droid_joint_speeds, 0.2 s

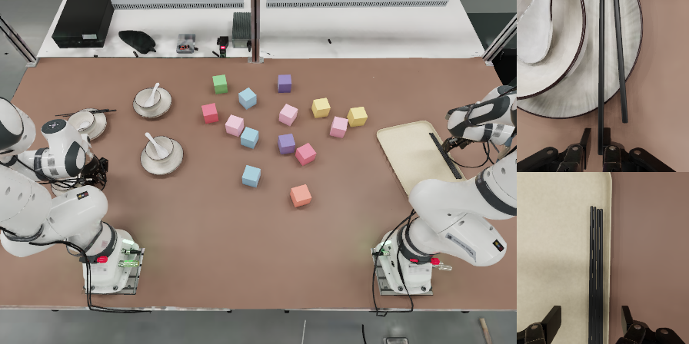R joints -55 12 18 -143 -19 158 -35, 398 -814 76, 2 -10 -100, 26 -96 10, 66. L joints 32 -5 -12 -174 11 168 -53, 267 623 36, -6 3 -100, 88 -48 -7, 14. Camera -242 -7 1119, 45 0 -89, 0 -100 0

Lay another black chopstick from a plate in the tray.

[0.01, -0.02, 0.01, -0.02, 0.01, 0.00, 0.01, 0.23, 0.00, 0.05, -0.01, 0.03, 0.00, -0.01, 0.00, 0.85]
